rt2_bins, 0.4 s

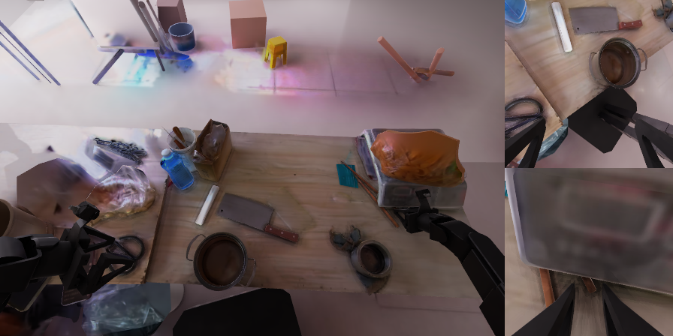R 434 -693 19, 60 -3 -80, -5 -100 0, 27. L 475 147 261, 6 -53 -84, -71 -62 34, 92. Base. Camera 354 -121 745, 46 -12 -88, -24 -97 1

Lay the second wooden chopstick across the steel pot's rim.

0 128 127 124 128 127 128 187 128 128 128 128 128 128 22 128 128 128
